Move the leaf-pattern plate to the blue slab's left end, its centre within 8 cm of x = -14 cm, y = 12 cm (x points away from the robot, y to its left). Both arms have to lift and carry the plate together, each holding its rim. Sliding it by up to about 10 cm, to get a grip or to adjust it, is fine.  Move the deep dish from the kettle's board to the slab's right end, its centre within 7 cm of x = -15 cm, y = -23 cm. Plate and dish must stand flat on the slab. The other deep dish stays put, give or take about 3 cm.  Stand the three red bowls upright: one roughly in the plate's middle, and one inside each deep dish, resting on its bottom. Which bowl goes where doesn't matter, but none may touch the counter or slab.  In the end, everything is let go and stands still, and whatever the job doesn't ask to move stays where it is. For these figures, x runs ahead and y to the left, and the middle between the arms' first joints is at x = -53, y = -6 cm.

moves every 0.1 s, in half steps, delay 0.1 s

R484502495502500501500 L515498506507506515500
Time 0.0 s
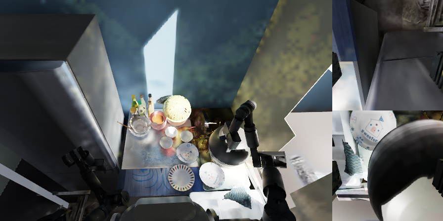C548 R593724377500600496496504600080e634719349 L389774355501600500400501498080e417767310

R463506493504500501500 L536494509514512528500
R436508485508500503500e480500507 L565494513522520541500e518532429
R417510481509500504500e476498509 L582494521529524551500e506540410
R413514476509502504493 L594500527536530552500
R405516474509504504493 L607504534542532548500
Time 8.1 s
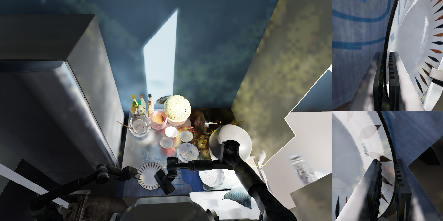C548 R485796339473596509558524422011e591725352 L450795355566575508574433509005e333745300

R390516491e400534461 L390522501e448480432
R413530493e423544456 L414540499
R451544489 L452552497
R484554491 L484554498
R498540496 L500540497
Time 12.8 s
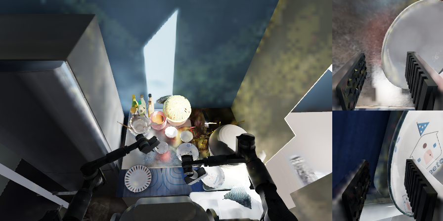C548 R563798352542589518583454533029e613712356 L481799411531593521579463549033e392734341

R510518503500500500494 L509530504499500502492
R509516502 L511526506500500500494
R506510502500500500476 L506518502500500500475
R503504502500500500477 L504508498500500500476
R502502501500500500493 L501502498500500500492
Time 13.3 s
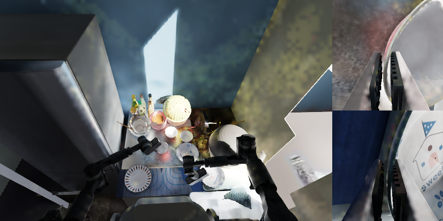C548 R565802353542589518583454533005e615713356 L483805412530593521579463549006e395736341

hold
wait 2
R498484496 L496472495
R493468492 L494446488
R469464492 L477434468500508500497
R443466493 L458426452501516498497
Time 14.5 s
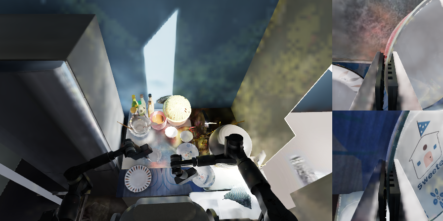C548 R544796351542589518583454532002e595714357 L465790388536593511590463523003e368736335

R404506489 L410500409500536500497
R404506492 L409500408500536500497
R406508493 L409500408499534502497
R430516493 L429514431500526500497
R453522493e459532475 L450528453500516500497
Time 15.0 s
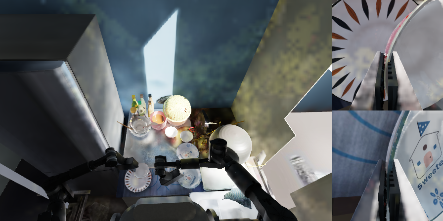C548 R521798350542589517583455532002e574720352 L444791364536593498593463492003e345736322

R478516496e483528483 L473520475499508502497
R493508492 L492506491
R501502496
hold
hold
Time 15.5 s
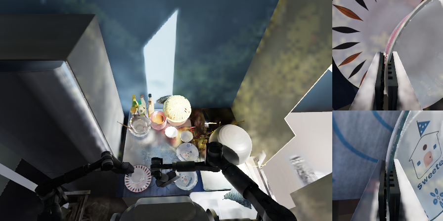C548 R516801349542589517583455533002e570724349 L439794359536593495592464487003e340737317

R500514500 L500518503
R500530500 L501538506
R500530500 L500540503
R501522498 L500532500
R501518498e501526488 L500524500
R501516498e502528487 L500520497e507520488
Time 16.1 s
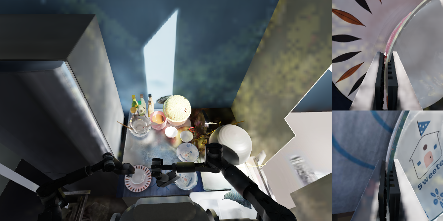C548 R517806350543589518583454532002e570726348 L439801360536593495592464487003e341739316

R499512494497502500522 L501510498500500500521e507518488
R500504497498502499522 L502506497498500499521
R500502500500500500511 L501502498498500499511
hold
hold
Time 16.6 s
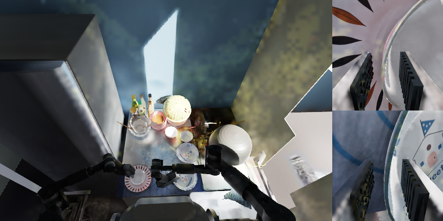C548 R517807350543589517583454533024e569728346 L439803360536593495592464487024e342741314

hold
R492474497 L489474502
R488448493 L480448503
R480428517502494504506 L454434506502500491508
R476418542505488506506 L430432503501498486508
R485444588512480511505e525468523 L407446501497496483507
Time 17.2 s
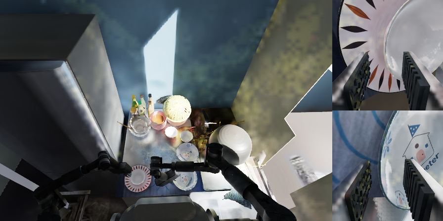C548 R514797351540590518583456535029e570724349 L433793359540591494590459487030e336738312

R493476621515472513500e548478523 L401458499498498479505
R501492630514472515505 L408470500497496480505
R501494630514472515500 L421476499496496485500
R504490632517474515505 L456486500498498493500e481500469
R504490632517472515500 L484498501e498508489
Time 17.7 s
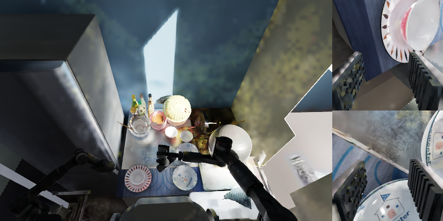C548 R510792381520590537577461552037e580717354 L413783359555583492583445488039e321732297

R506490634515472513505e563496509
R506492634515474513500e559506504
R504494630514474515505
R507494629514472515500
R506502624512476514500
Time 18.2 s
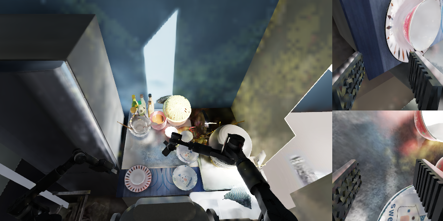C548 R508789416495585552565463567046e594715357 L412783359555583493583445488039e321733296

R505512615512480511500
R501528580507488508500
R500540547502496504500e484532488 Le505512496
R497524518e489524492 Le505512496
R497510500
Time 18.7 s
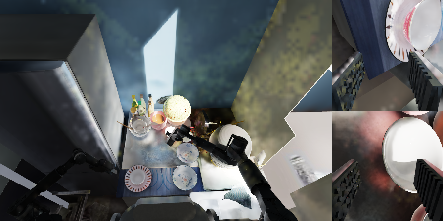C548 R510794438482580557558462572047e597717356 L412783359555583492583445488039e321734296

hold
hold
hold
hold
hold
hold
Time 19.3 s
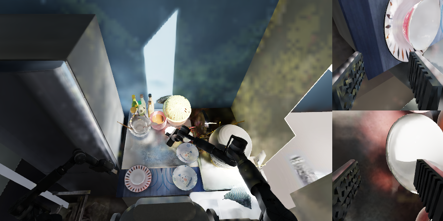C548 R510795438482581556558463572047e596719355 L412783358555583492582445488039e322734296

R489514514500500500488
R480528530500500500488
R480534527500500500487
R483534520500500500491
R488530516498500499491
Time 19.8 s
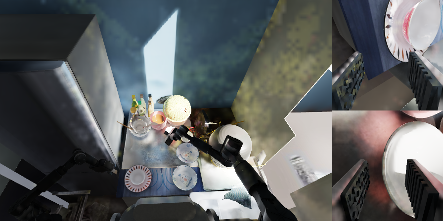C548 R507800444481580557558462572030e589720354 L412783358555583492582445488039e322734296

R491526516497500500493
R494516508499500502475
R497508500500500500477
R498502499500500500492
hold
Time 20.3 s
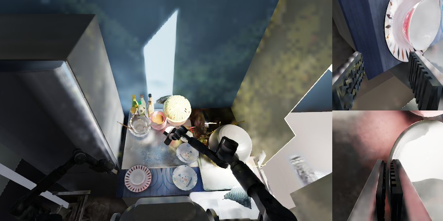C548 R505804446481580556558463573004e584721353 L412783358555583492582445488039e322734296

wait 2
R504476495
R507452490
R513434482
R521420478
R540438452
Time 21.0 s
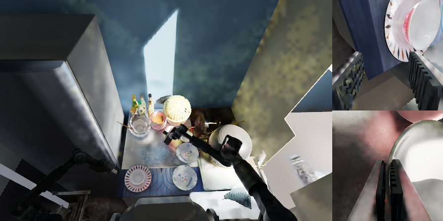C548 R505795442480581556558464573004e591719355 L412783358555583492582445488039e322734296

R555460429
R566482417
R571494411e602516483
R572498409e597520477
R570502405
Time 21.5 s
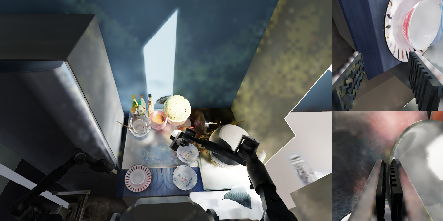C548 R519786422480580557558463573004e614716355 L412783358555583492582445488039e322734296

R569500407
R568500408
R553514432
R538528456
R518520479
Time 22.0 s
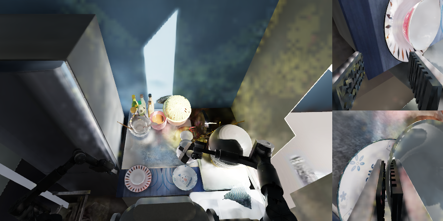C548 R534787401480580557558463573004e632718349 L412783358555583492582445488039e322734296

R506506492
hold
hold
hold
R503522500
R506544499
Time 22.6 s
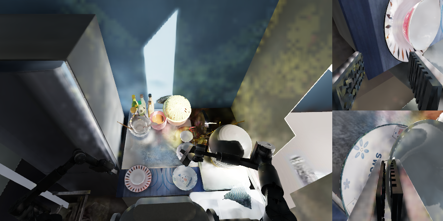C548 R535790399481580556557463573004e634720347 L412783358555583492582445488039e322734296

R508552499
R508550496
R505536496
R501524496
R500512497500500500521
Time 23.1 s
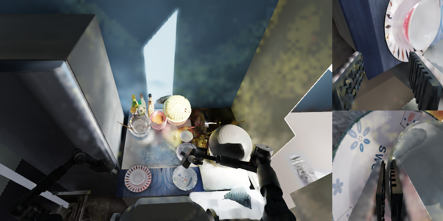C548 R537800399481580557558462573004e634724345 L412783358555583492582445488039e322734296

R500506500500500500521
R500504500500500500510
hold
hold
hold
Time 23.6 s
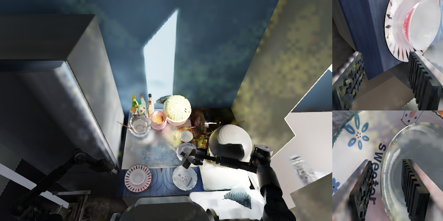C548 R537801399481580557558462572024e634725345 L412783358555583492582445488039e322734296

hold
R503478492
R505456486
R504432495498508499506
R503416510497516498506
R487440558495530496509
R475472601492542494508
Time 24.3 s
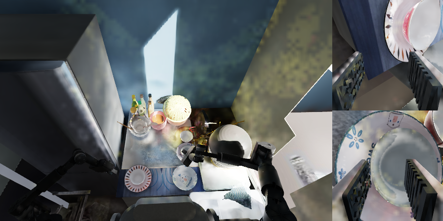C548 R539790399488582556564463568032e631720348 L412783358555583492582445488039e322734296

R467486612490546493510
R464488610490548493507
R471502600492542494507e362502515
R470512592491538496505e359500506
R480528557494524498500
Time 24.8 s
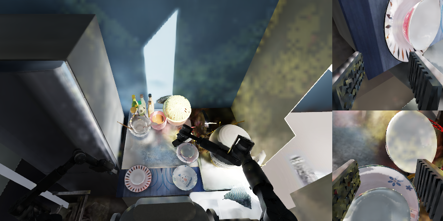C548 R535787428516586548584462539048e602718355 L412783358555583492582445488039e322734296

R485534527497508500500
R494522508
R500508500
hold
hold
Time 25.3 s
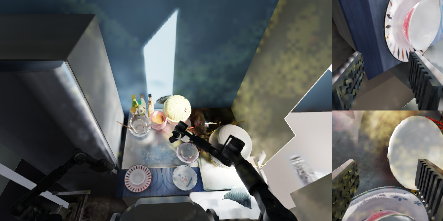C548 R532792433520587545586463534049e590719355 L412783358555583492582445488039e322734296

R504516511500500500491
R509534519500500500491
R510540520498500499487
R510538520498500499489
R507532515500502500491
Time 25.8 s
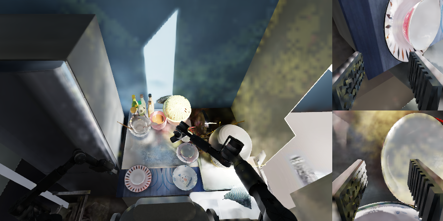C548 R535798437520587545586462534034e588720354 L412783358555583492582445488039e322734296

R506528512500502500494
R504524511500500500493
R504522511500500500494
R502514507500500500475
R500506500500500500477
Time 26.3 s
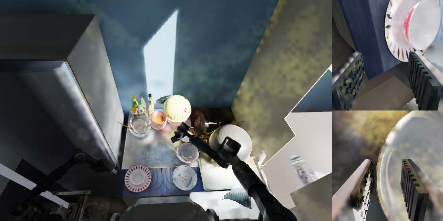C548 R536804441521587545586462533016e585721354 L412783358555583492582445488039e322734296

R498502499500500500492
hold
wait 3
R487482508
R472462514
R460450520
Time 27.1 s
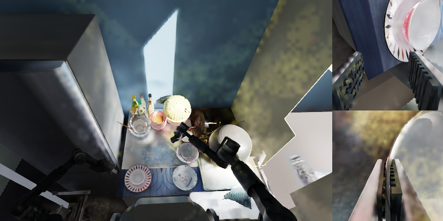C548 R535804441521587544586462533004e582720353 L412783358555583492582445488039e322734296

R456444522
R453440520
R451438519
R461448472
R471458424
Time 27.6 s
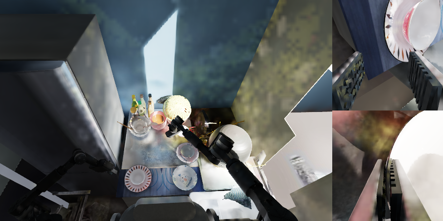C548 R524790444520587544587463533004e572712354 L412783358555583492582445488039e322734296

R488478399
R505498385
R509504377e567556490
R509504377e553556485
R505506379
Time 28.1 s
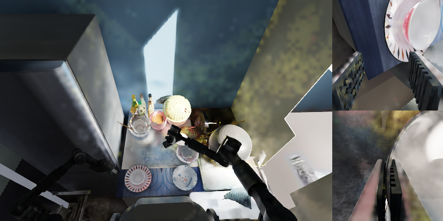C548 R521785416520587545587463533003e586720354 L412783358555583492582445488039e322734296

R506504378
R504502376
R504502376
R503502375
R503502375e497548473
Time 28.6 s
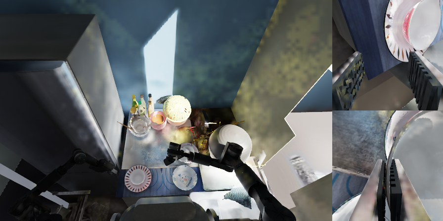C548 R522785383520587545587463533003e592730350 L412783358555583492582445488039e322734296

R500504378e490550470
R500508376
R500524413
R497540450
R499528477
